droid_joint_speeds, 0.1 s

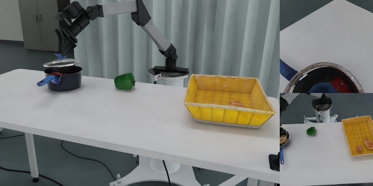R joints -46 132 126 -31 -6 3, 442 -428 159, 62 -50 -60, -68 -72 -10, 57. Camera 1599 301 441, -90 -27 -34, -29 96 0

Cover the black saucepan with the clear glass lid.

[0.00, -0.02, -0.13, 0.11, 0.00, 0.00, 0.78]
